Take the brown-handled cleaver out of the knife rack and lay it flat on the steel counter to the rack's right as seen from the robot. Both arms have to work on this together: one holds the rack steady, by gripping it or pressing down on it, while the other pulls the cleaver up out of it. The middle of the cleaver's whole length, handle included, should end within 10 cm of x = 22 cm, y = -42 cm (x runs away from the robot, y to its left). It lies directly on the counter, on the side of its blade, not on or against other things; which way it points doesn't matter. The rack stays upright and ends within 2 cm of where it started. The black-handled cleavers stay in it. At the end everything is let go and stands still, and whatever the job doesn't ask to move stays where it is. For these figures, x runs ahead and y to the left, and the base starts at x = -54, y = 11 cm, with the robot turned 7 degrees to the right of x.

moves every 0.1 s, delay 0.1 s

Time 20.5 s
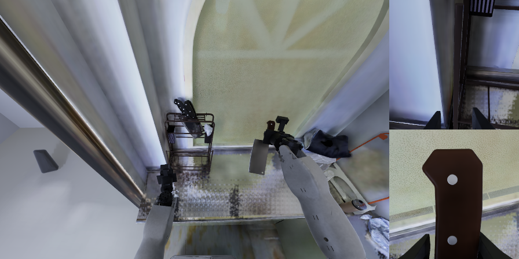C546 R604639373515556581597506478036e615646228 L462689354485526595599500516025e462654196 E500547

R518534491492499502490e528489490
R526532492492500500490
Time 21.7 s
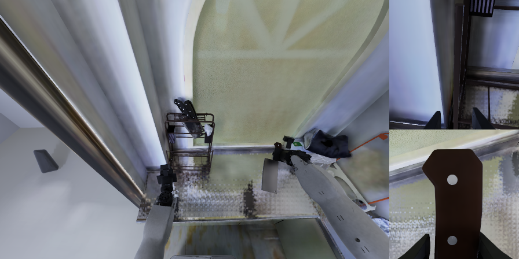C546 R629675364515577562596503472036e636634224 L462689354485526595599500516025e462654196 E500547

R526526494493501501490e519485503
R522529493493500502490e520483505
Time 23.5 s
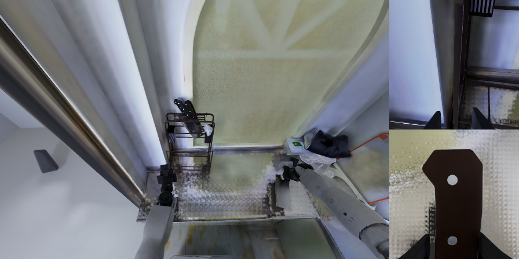C546 R657724357513593534595499467036e641627240 L462689354485526595599500516025e462654196 E500547

R503518497498500501490e498498511
R502515496e499497510
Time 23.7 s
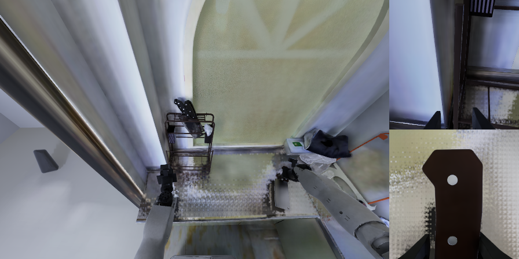C546 R656728356513593533595499468036e639627242 L462689354485526595599500516025e462654196 E500547

R505509499
R509505501
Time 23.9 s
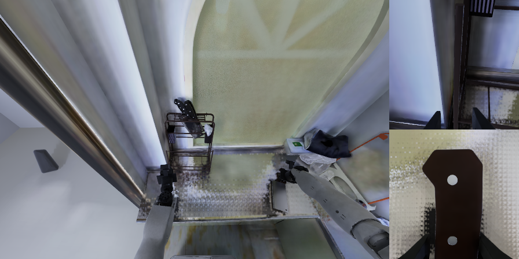C546 R655730356512594532595499468036e639627244 L462689354485526595599500516025e462654196 E500547

R506506499499501501490
R502509497
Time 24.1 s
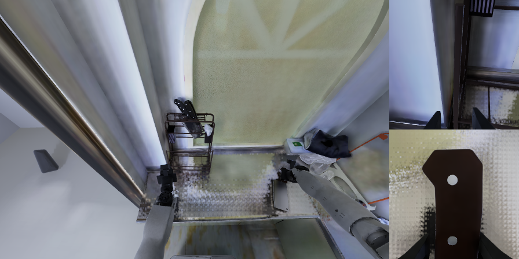C546 R657730357513594533595499467036e638627245 L462689354485526595599500516025e462654196 E500547

R501510496
R502508496498501501490
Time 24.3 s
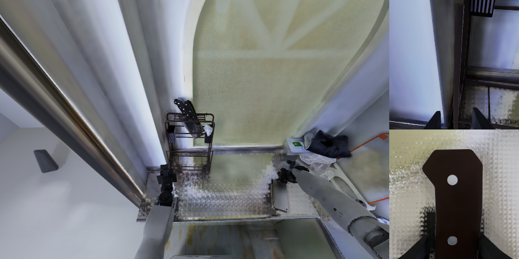C546 R657732356512594532595499468036e637627246 L462689354485526595599500516025e462654196 E500547

R502504497
R503502498
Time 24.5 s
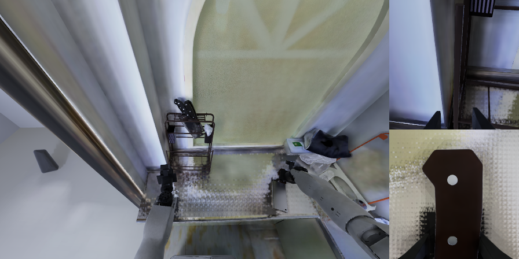C546 R656733357512594532595499467036e636628246 L462689354485526595599500516025e462654196 E500547

R504501497
R504501496
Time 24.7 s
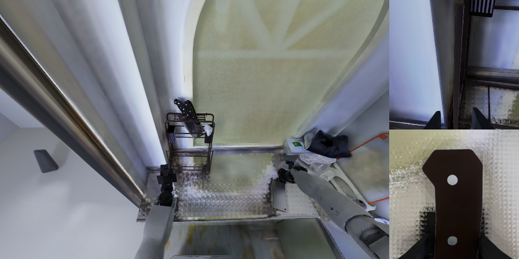C546 R656733357512594532594499467036e636628246 L462689354485526595599500516025e462654196 E500547

R503502495
R503502495
R503501496
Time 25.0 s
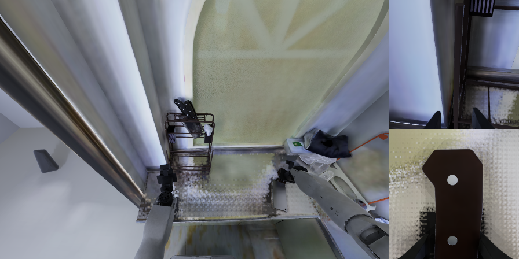C546 R656733357512594532594499467036e636628247 L462689354485526595599500516025e462654196 E500547

R503501497
R502501498
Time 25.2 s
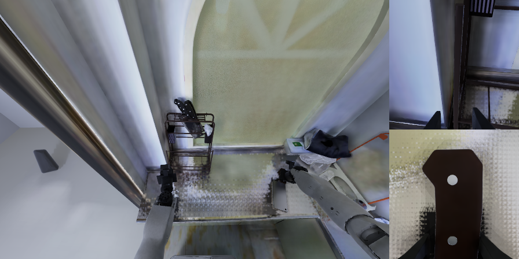C546 R657733357512594532594499467036e636628247 L462689354485526595599500516025e462654196 E500547

R501501498
hold
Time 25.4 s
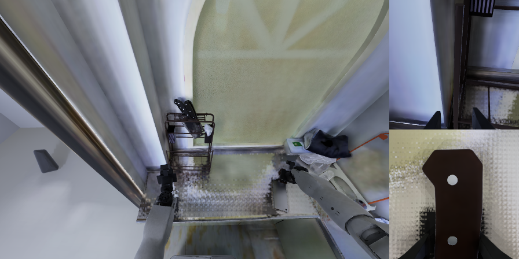C546 R657733356512594531594499467036e637628246 L462689354485526595599500516025e462654196 E500547

R500502499
R499503500
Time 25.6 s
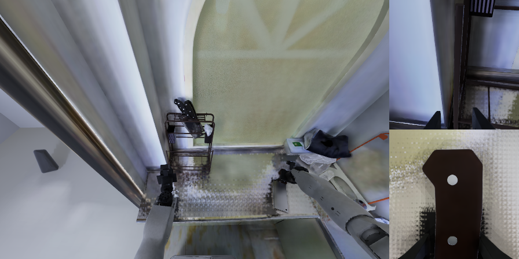C546 R658734356512594531594499467036e637628246 L462689354485526595599500516025e462654196 E500547

R499504501
R498505502
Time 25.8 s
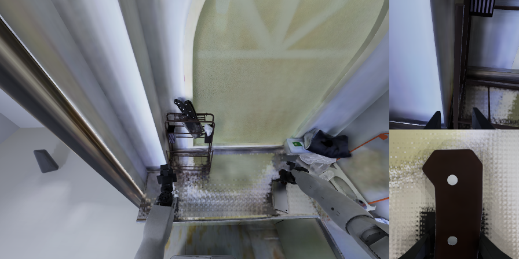C546 R658734356511594531594499467036e637628247 L462689354485526595599500516025e462654196 E500547

R500500500
R500500500
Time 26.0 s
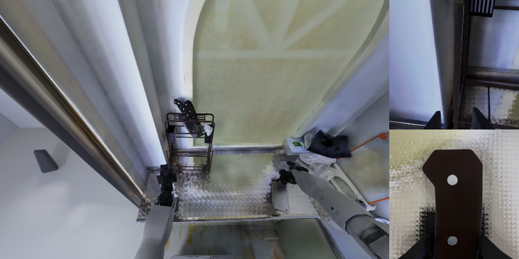C546 R658734356511595531594499467036e636628247 L462689354485526595599500516025e462654196 E500547

R501502498
R500502499
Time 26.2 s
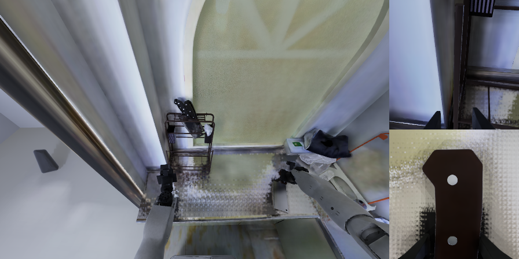C546 R658734356511594531594500467036e636628247 L462689354485526595599500516025e462654196 E500547

R500502499
R500502499499500500505
hold
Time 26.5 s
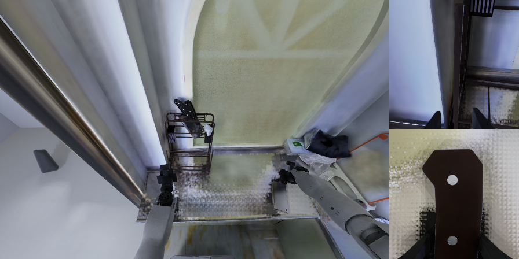C546 R658734356511594531594500467036e636628247 L462689354485526595599500516025e462654196 E500547

R499500500500500500514
R499499500500500500506
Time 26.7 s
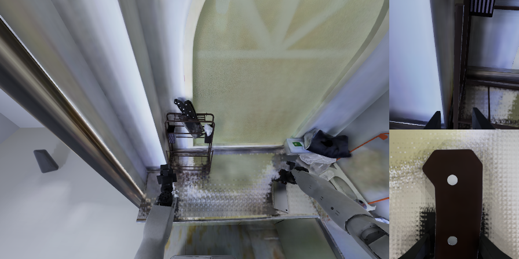C546 R658734356511595531594500467040e636627247 L462689354485526595599500516025e462654196 E500547

R500498499500500500514
R500497499500500500509
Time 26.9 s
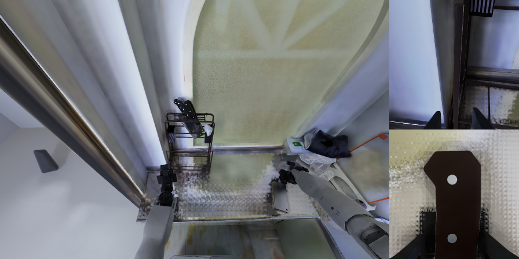C546 R657734356511594531594500467047e637627247 L462689354485526595599500516025e462654196 E500547

R501489498499500500516
R502483497499500499511
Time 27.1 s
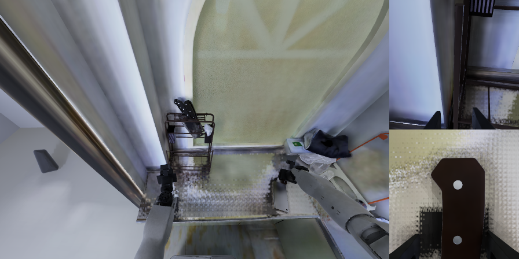C546 R657731357511594532594500467057e638627246 L462689354485526595599500516025e462654196 E500547

R502471496499500499506
R502462494e527482483
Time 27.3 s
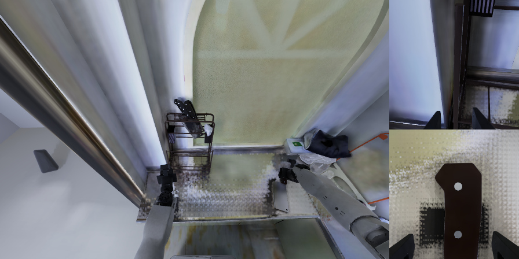C546 R657726358512594532594500467062e641625244 L462689354485526595599500516025e462654196 E500547

R501458492e530479481
R505456491
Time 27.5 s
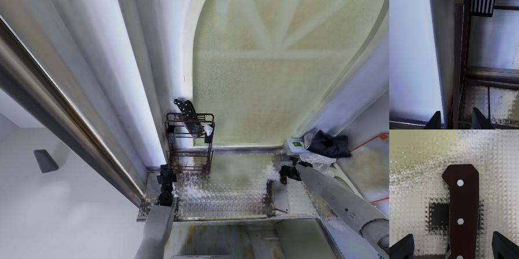C546 R657715357511594532594500466062e647621240 L462689354485526595599500516025e462654196 E500547

R504466492
R500479491
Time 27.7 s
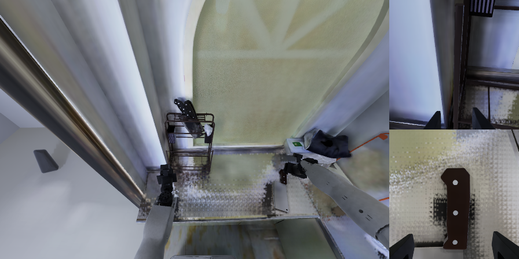C546 R658707357512594533594500466062e650619238 L462689354485526595599500516025e462654196 E500547

R498493492
R499502493e506494498
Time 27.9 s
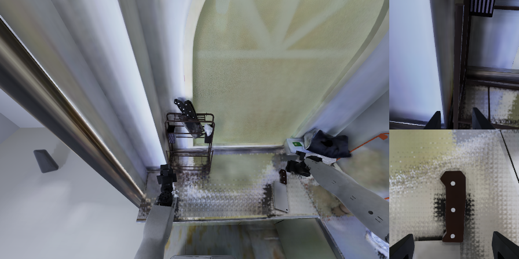C546 R658705356512594533594500466062e652617236 L462689354485526595599500516025e462654196 E500547

R500504495e505495500
R501501497
